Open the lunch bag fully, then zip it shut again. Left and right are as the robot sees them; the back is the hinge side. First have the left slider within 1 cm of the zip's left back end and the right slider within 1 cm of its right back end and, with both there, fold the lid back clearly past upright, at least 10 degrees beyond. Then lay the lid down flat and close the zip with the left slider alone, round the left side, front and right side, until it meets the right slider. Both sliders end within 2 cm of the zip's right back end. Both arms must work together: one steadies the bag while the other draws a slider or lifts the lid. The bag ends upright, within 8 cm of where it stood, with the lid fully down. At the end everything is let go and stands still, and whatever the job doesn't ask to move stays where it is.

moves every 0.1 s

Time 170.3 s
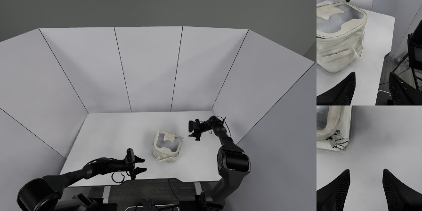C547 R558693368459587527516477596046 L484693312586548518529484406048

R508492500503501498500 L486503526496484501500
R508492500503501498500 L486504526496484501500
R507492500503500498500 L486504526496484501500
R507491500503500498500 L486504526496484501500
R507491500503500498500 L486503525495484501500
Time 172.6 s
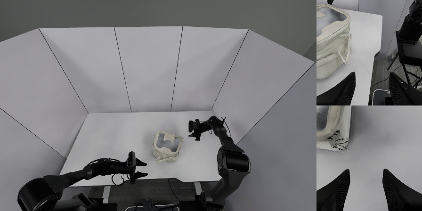C547 R558693368460587528517477596046 L486692306588547509516487402048

L491502526496485501500
L491502526496485501500
L491502526496485501500
L491502526496485501500
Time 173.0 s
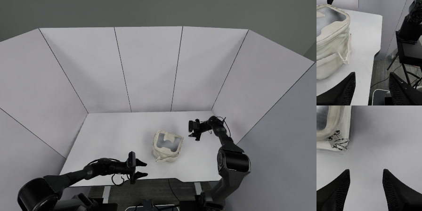C547 R558693368460587528517477596046 L486692306588547509516487402048

done
